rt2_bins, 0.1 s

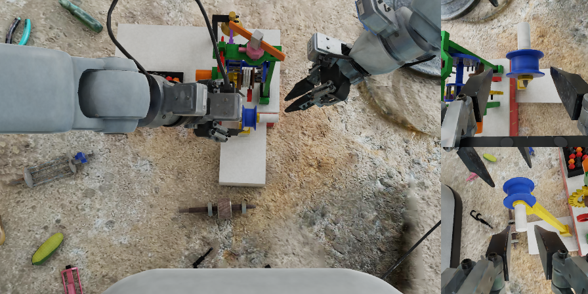R 405 -113 375, -20 65 -73, 95 -6 -31, 25. L 391 -26 364, 19 -60 -78, -97 3 -25, 59. Camera 104 12 1201, 26 0 -97, -1 -100 0

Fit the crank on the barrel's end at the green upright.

0 127 128 126 127 128 128 181 128 129 128 128 128 128 104
